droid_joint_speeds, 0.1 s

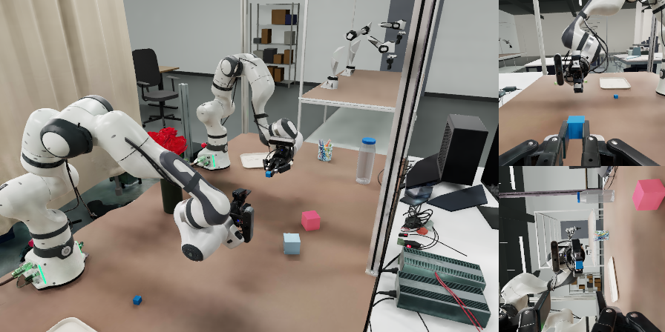R joints -1 30 19 -118 99 107 -59, 522 -101 237, -1 100 -1, -2 -1 -100, 55. L joints -13 21 -4 -125 -99 106 148, 507 137 237, 2 -99 -14, -100 -2 -2, 19. Camera 1020 -1071 862, -41 81 -41, 89 45 0

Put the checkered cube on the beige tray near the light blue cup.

[-0.02, 0.01, 0.02, 0.01, 0.00, 0.01, 0.00, 0.38, 0.06, -0.35, 0.12, -0.31, 0.31, 0.14, -0.09, 0.99]
